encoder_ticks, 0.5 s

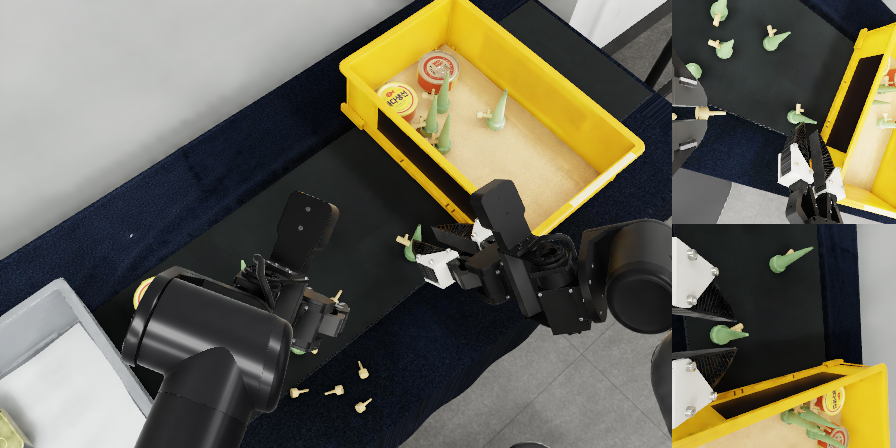R joints 11 -20 18 -115 -46 43 -43, 463 -190 89, 66 -7 -75, -11 -99 0, 31. L joints -57 38 -71 -104 50 63 -19, 435 24 237, 10 -49 -87, -92 -38 10, 12. Camera 172 233 1117, 35 -29 -89, -64 -77 0
2169,1815,2249,744,1528,2533,1557,31,1398,2481,1243,870,2622,2761,1837,12

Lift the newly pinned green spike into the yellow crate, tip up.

2109,1826,2277,851,1542,2487,1588,28,1398,2481,1243,870,2622,2761,1837,0
